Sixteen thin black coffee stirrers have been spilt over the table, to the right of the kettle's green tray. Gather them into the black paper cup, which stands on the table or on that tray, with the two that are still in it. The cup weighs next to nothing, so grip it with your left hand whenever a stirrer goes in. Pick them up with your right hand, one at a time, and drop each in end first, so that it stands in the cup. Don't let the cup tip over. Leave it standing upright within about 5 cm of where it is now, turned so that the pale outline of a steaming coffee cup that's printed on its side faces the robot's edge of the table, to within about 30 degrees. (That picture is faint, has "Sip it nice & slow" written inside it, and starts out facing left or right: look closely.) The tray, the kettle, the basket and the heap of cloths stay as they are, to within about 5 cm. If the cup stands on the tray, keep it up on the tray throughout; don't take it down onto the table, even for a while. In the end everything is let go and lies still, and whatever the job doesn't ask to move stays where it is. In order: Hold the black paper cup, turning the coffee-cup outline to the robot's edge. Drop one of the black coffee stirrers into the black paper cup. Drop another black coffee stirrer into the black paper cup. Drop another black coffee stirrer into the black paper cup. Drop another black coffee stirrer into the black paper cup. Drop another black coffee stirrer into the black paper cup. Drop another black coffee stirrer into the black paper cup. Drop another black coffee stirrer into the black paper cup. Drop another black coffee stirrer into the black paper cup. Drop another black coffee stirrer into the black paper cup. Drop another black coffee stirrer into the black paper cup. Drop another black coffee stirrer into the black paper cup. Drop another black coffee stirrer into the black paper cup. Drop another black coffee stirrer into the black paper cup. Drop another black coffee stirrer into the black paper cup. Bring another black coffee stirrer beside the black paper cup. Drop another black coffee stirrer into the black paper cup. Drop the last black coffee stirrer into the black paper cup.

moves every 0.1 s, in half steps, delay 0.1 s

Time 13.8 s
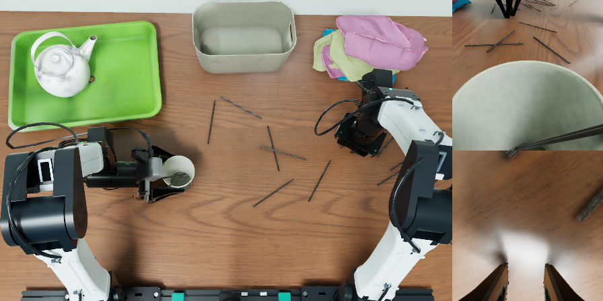C571 R584725331500600501587500450023 L482710307597521508509499400067

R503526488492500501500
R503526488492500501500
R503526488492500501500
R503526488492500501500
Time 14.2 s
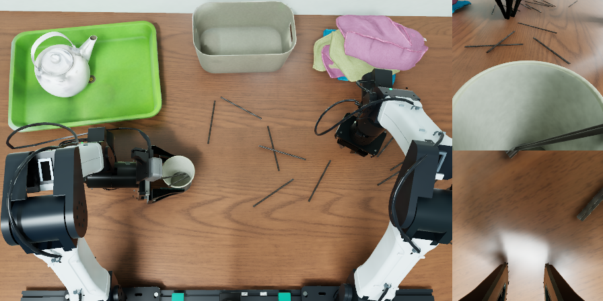C571 R584725331500600501587500450023 L482710307597521509509500400067

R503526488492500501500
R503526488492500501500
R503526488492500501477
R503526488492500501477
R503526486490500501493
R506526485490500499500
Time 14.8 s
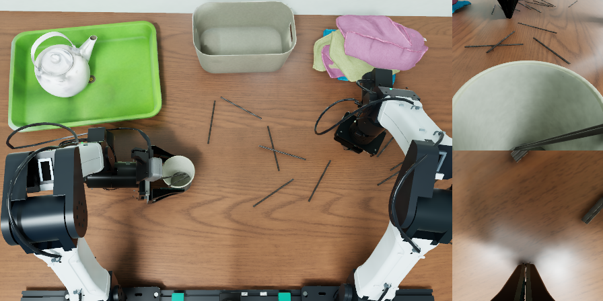C571 R583725332499600502587502450000 L482710307597521509509500400067

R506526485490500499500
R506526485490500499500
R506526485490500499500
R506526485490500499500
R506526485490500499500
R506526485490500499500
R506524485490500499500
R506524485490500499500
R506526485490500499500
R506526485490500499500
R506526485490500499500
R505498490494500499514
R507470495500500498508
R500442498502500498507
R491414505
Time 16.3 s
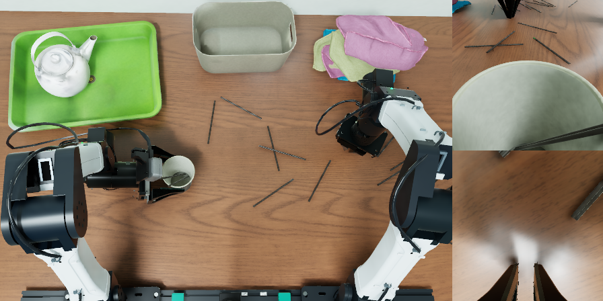C571 R584725329500600499586499450009 L482710307597521509509500400067

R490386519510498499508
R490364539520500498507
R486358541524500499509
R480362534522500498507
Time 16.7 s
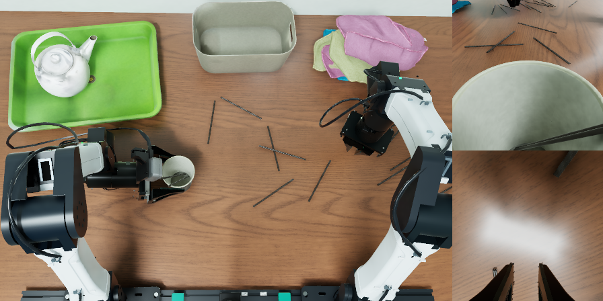C571 R583714327500600493587497450017 L482710307597521509509500400067

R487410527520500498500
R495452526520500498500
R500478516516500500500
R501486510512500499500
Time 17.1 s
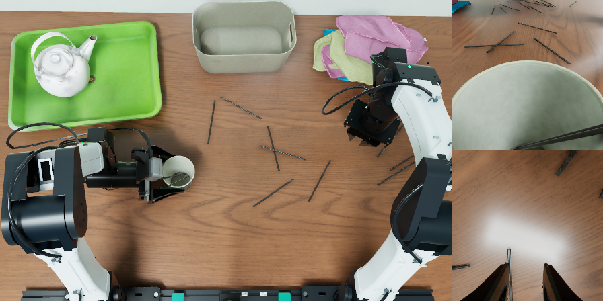C571 R583706330500600497587498450022 L482710307597521509509500400067

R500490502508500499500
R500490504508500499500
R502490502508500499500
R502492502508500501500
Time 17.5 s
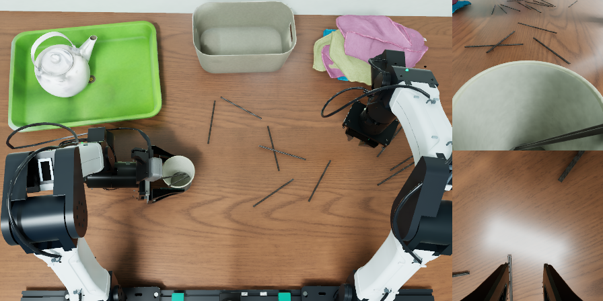C571 R583708330500600498587499450022 L482710307597521509509500400067

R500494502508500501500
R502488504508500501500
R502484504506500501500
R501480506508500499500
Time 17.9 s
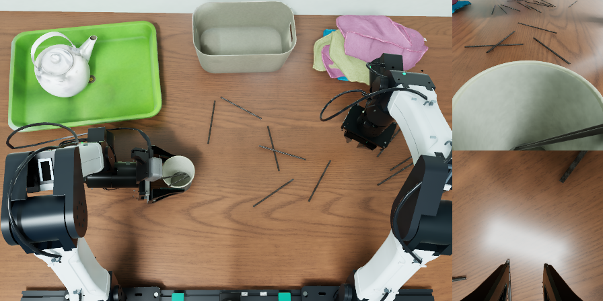C571 R583710329500600498587499450022 L482710307597521509509500400067

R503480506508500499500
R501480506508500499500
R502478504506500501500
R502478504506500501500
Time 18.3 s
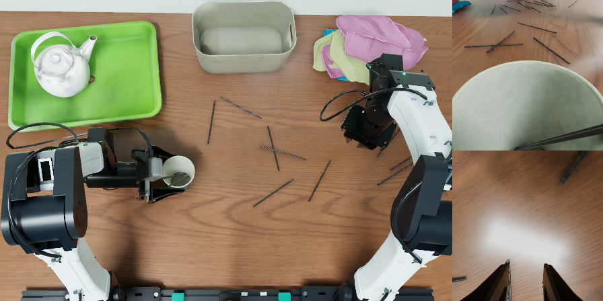C571 R583710329500600499587499450022 L482710307597521509509500400067

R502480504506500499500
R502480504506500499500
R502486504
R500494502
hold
